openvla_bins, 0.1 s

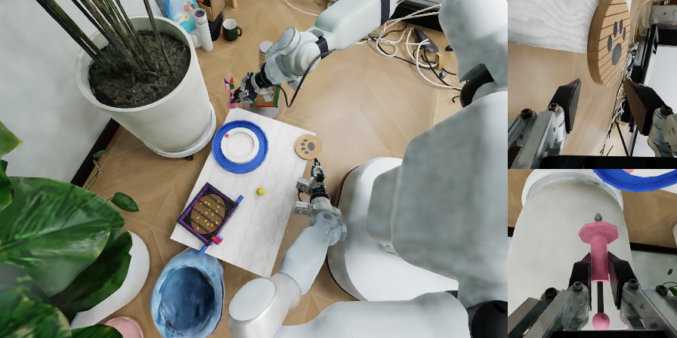R -76 -243 742, -67 15 73, -9 95 -29, 16. L 245 -20 857, 9 -71 70, 4 -70 -71, 42. Camera 1068, 0 -29 -96

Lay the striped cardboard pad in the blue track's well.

128 128 128 128 128 128 0 129 121 136 128 128 128 108
